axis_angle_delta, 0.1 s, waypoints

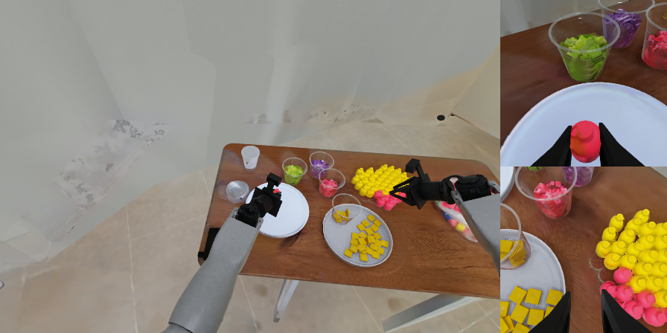R 630 -442 143, 52 46 -72, 65 -76 -1, 25. L 674 -52 79, 73 -51 -45, -58 -82 -1, 22. Base. Camera 157 58 819, 66 -2 -75, -2 -100 0

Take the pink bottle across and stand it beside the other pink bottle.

right position: 0.1 -0.8 0.2; rotation: 0.15 -0.05 0.99 3.9; gripper: 2.6
left position: -0.3 -0.2 -0.4; rotation: 0.02 -0.36 -0.93 1.2; gripper: 1.9
base: 0.0 0.0 0.0
